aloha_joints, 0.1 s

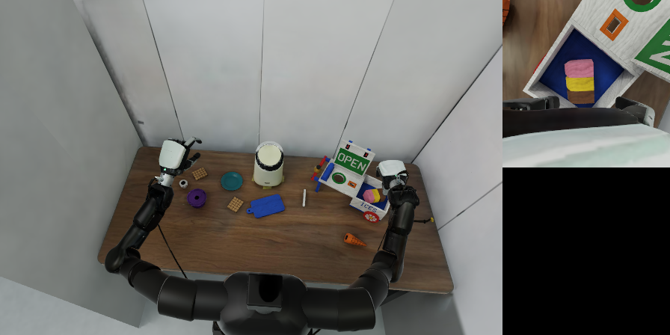R joints -32 -37 -19 4 -67 -22 60, 509 -456 155, 2 0 -100, 99 16 2, 70, tips -44 109 173, -43 204 163, -32 123 99, -54 126 97, -74 129 93. L joints -26 55 -16 -13 29 9 12, 517 260 314, 67 -55 -50, 50 -15 85, 37, tips 11 125 180, 13 183 175, 16 127 110, 35 129 106, 53 131 102. Camera -137 25 1165, 57 4 -82, 6 -100 0
[-0.460, 0.956, -0.285, -0.226, 0.501, 0.149, 0.206, 0.38, 0.011, 0.125, 0.180, 0.013, 0.183, 0.175, 0.016, 0.127, 0.110, 0.035, 0.129, 0.106, 0.053, 0.131, 0.102, -0.554, -0.653, -0.336, 0.066, -1.173, -0.380, 1.045, 0.74, -0.044, 0.109, 0.173, -0.043, 0.204, 0.163, -0.032, 0.123, 0.099, -0.054, 0.126, 0.097, -0.074, 0.129, 0.093]

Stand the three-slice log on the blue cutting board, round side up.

[-0.460, 0.956, -0.285, -0.226, 0.501, 0.149, 0.206, 0.46, 0.011, 0.125, 0.180, 0.013, 0.183, 0.175, 0.016, 0.127, 0.110, 0.035, 0.129, 0.106, 0.053, 0.131, 0.102, -0.514, -0.717, -0.245, 0.065, -1.091, -0.319, 0.998, 0.82, -0.044, 0.110, 0.173, -0.043, 0.204, 0.163, -0.032, 0.123, 0.099, -0.054, 0.126, 0.097, -0.074, 0.129, 0.093]
